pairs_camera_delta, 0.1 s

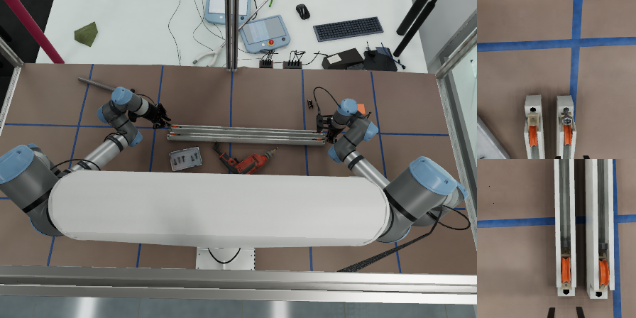R 455 -106 1683, -2 36 93, 3 -93 36, 22. L -353 -185 1668, 48 27 83, 3 -96 29, 24. Camera 1598, 2 -36 -93

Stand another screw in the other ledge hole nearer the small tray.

R: position x=+0 y=+0 z=+0 rotation rx=+0.0 ry=+0.0 rz=-0.1 grip=+1 | L: position x=+20 y=+14 z=-43 rotation rx=+4.9 ry=-6.8 rz=+3.8 grip=-1
